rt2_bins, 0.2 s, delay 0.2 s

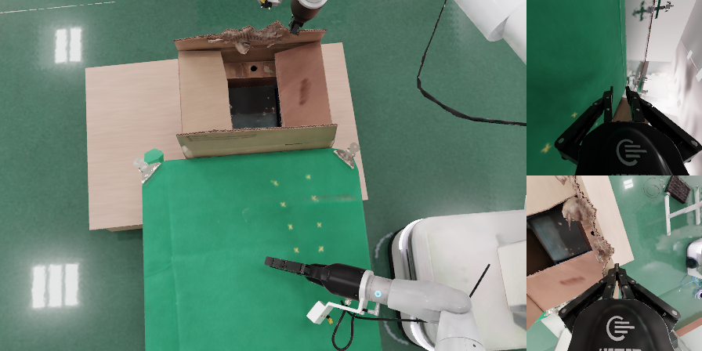R 374 -632 166, 10 -25 -96, -33 -92 21, 0. L 468 -25 91, 86 -30 -41, 38 -14 91, 29. Camera 497 59 1327, -2 -24 -97, -100 6 0

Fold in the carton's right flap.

0 127 148 121 128 128 127 255 128 128 128 128 128 128 178
